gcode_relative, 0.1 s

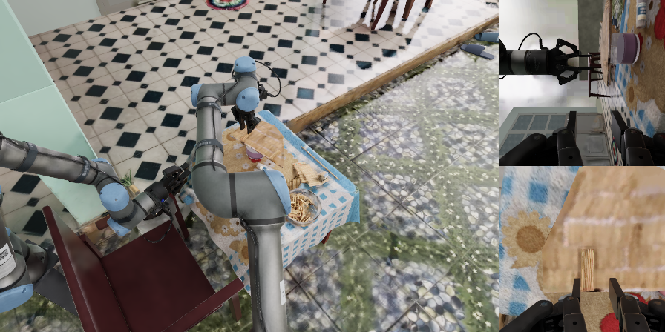R 801 -91 146, 1 -1 -100, -26 -97 0, 31. L 513 21 150, 96 -26 0, 0 0 -100, 37. Camera -53 -496 1087, 57 26 -78, 42 -91 0

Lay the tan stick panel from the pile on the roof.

T1 G91 G1 X-11.3 Y-9.2 Z10.8 A-0.5 B-1.8 C0.0 S60.2
T2 G91 G1 X0.0 Y0.0 Z0.0 A0.0 B0.0 C0.0 S36.5
